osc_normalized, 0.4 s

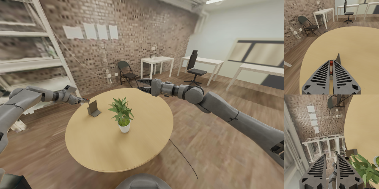R 589 44 393, 59 80 -14, -20 -3 -98, 40. L 682 515 177, 69 -30 -66, -48 -87 -11, 9. Base. Camera 49 27 657, 84 -1 -54, 0 -100 1

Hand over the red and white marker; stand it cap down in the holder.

[0.000, 0.000, 0.000, 0.000, 0.000, 0.000, 0.33, -0.003, 0.053, -0.192, 0.001, 0.001, 0.005, 1.00, 0.000, 0.000, 0.000]
